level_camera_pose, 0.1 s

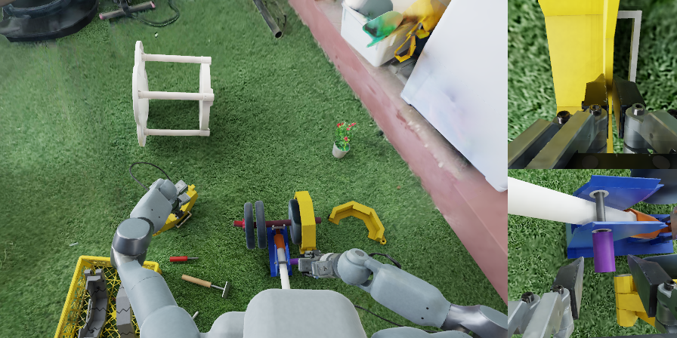R 158 1266 217, -42 89 20, -6 -25 97, 39. L -351 1441 447, -2 100 -1, 75 1 -67, 5. Camera 1472, -1 90 43, 100 1 0
R539817304458589520494475597039 L412860362498600499575501433005

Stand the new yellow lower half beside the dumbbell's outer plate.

R540816304458589520494475597040 L412860362498600499574501433000
